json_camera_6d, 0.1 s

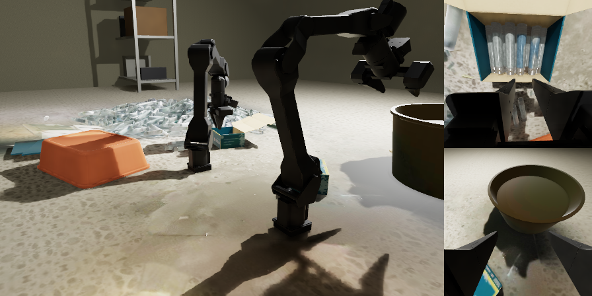R 455 -146 859, 65 51 57, 53 24 -82, 86. L -17 -92 1398, 1 96 28, 36 26 -90, 28. Camera 389, 0 -96 -28
{"right": {"position": [0.455, -0.146, 0.859], "rotation": [0.551, -0.826, 0.117, 0.528, 0.237, -0.815], "gripper": 0.086}, "left": {"position": [-0.017, -0.092, 1.398], "rotation": [0.933, -0.106, 0.343, 0.359, 0.260, -0.896], "gripper": 0.028}}

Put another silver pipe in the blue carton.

{"right": {"position": [0.454, -0.146, 0.859], "rotation": [0.551, -0.826, 0.117, 0.529, 0.237, -0.815], "gripper": 0.086}, "left": {"position": [-0.080, -0.085, 1.369], "rotation": [0.898, -0.120, 0.423, 0.440, 0.249, -0.863], "gripper": 0.028}}
